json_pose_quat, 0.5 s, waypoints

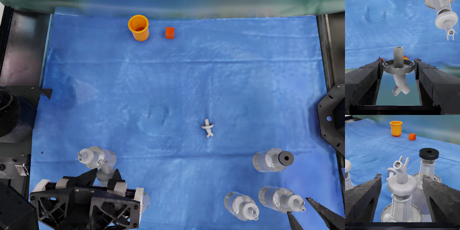R -208 -232 165, 83 56 0, 56 -83 0, 42. L -144 139 246, 49 2 -87, 8 99 6, 31. Camera -142 5 680, 24 4 -97, 1 -100 -4
{"right": {"position": [-0.208, -0.232, 0.165], "rotation": [0.204, -0.677, -0.208, -0.676], "gripper": 0.042}, "left": {"position": [-0.144, 0.139, 0.246], "rotation": [0.253, 0.046, 0.966, 0.021], "gripper": 0.031}}

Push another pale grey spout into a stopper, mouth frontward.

{"right": {"gripper": 0.043}, "left": {"position": [-0.192, 0.193, 0.221], "rotation": [0.524, 0.117, 0.842, -0.058], "gripper": 0.000}}
